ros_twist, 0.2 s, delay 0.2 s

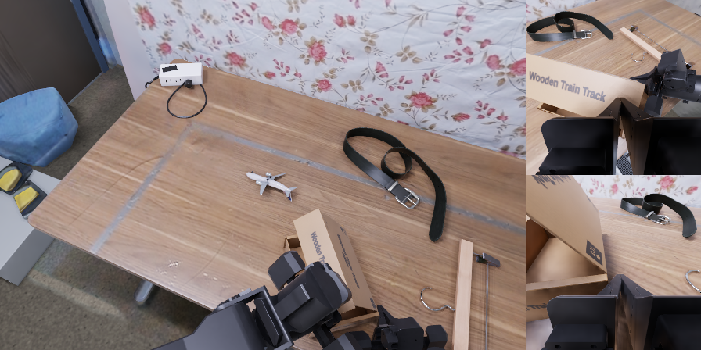R 395 -163 39, 82 39 -41, 42 -91 -1, 0. L 338 -50 174, 57 -46 -68, -63 -78 0, 0. Camera 143 13 783, 54 19 -82, 35 -94 1

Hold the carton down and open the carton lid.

right_twist: {linear: {x: -0.002, y: 0.006, z: 0.000}, angular: {x: 0.00, y: 0.00, z: 0.00}}
right_gripper: {position: 0.000}
left_twist: {linear: {x: 0.032, y: -0.046, z: 0.031}, angular: {x: -0.02, y: 0.01, z: -0.06}}
left_gripper: {position: 0.000}
